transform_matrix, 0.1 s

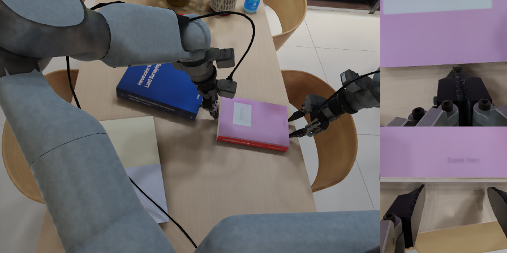R 435 -206 17, 9 46 -88, 98 -19 1, 56. L 475 21 17, -7 -34 -94, -98 18 1, 0. Camera 11 199 718, 52 -12 -85, -6 -99 10
right matrix: 0.166 0.982 0.095 0.435 0.869 -0.191 0.457 -0.206 0.466 0.007 -0.885 0.017; gripper: 0.056
left matrix: -0.169 -0.983 -0.071 0.475 -0.923 0.184 -0.338 0.021 0.345 0.009 -0.939 0.017; gripper: 0.000

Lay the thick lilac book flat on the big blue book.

right matrix: 0.162 0.983 0.091 0.434 0.868 -0.185 0.460 -0.195 0.469 0.004 -0.883 0.020
left matrix: -0.172 -0.982 -0.072 0.471 -0.922 0.187 -0.338 0.011 0.345 0.008 -0.938 0.020
